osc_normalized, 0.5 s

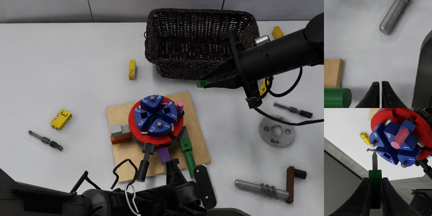R 328 -88 210, 9 76 -64, -75 -38 -55, 11. L 157 -78 56, 34 -61 -72, -94 -24 -23, 0. Camera -9 9 698, 50 -1 -87, -1 -100 1

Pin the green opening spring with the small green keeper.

[-0.205, 0.082, -0.251, -0.030, 0.526, -0.164, 1.00, 0.006, 0.006, -0.009, 0.007, 0.002, 0.005, 1.00]
